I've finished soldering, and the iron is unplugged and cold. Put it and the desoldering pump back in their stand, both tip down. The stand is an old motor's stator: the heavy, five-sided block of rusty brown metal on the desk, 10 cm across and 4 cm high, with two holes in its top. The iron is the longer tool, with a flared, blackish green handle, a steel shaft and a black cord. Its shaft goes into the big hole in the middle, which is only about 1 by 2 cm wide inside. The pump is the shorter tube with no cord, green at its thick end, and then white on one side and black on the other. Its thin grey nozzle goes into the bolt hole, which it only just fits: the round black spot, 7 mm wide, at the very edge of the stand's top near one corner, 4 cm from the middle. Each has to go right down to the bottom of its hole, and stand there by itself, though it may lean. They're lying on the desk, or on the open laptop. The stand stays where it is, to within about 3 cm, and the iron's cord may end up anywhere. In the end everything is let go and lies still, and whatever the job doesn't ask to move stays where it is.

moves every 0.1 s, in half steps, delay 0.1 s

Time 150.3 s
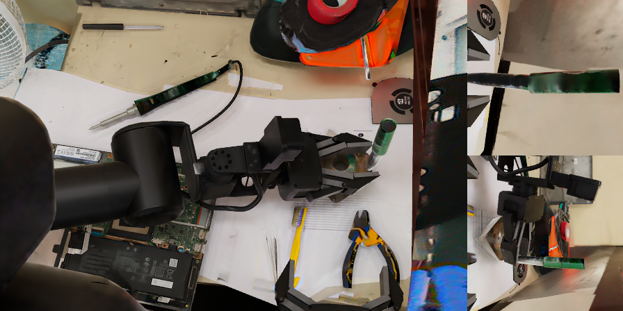C569 R518692289507527596600502492107e520623174 L534701321596526513513501401039e405654291

L501496502
hold
L473496502500498506500
L448494501497496511500
L432496510496496520500
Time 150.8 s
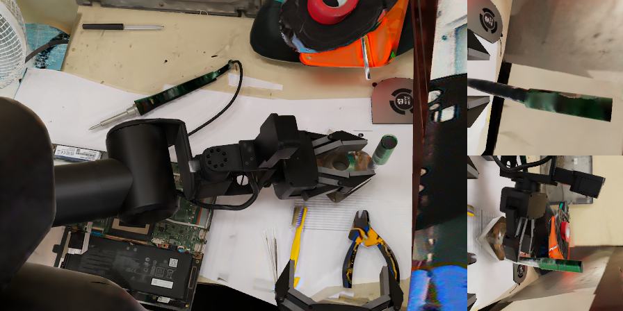C569 R518692289507527596600502492107e520623174 L528701321594530514515501401039e400654293

L432496517495494525500
L454488520497496518500
L458490527496496522500
L451494538495492533500
L446490548496490535500
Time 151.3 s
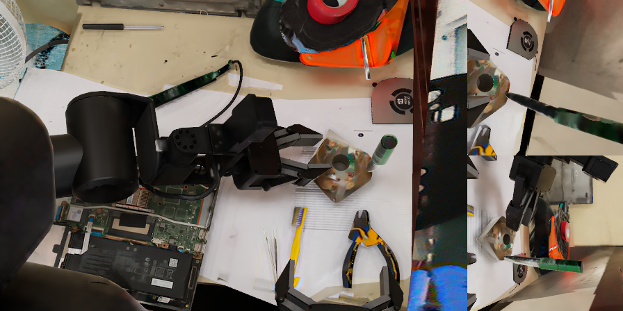C569 R518692289507527596600502492107e520623174 L513703326582554516520499402039e389651298

L449488547495492533500
L448492547494492535500
L446492550494490535500
L450490549495490533500
L449490547495492533500
